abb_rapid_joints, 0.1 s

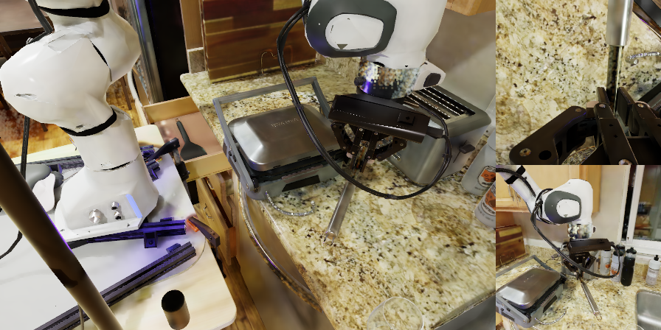R joints -41 0 12 -138 2 138 -69, 426 -242 243, 0 0 -100, -62 79 0, 12. Camera 38 -569 664, 31 67 -68, 91 -42 0
MoveAbsJ [-41.4,0.0,11.9,-137.8,1.7,138.3,-68.8], vmax, fine, tool0;
g_MoveTo 12.1;

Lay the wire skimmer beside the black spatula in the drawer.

MoveAbsJ [-41.7,-0.8,12.1,-138.3,1.9,138.0,-69.1], vmax, fine, tool0;
g_MoveTo 0.6;
